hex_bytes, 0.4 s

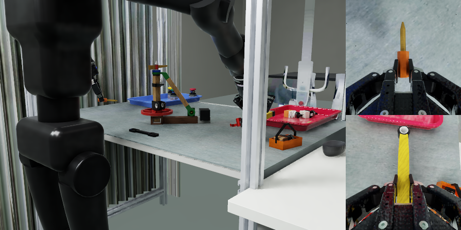R 285 215 1083, 38 82 43, 80 -6 -60, 21. L -340 220 1572, 35 93 2, 14 -4 -99, 19. Camera 289, 0 19 98, 100 1 0

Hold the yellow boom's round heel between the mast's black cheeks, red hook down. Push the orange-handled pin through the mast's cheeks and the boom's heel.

84276976178585B659E1E80FA4B80A7548616D2EDE
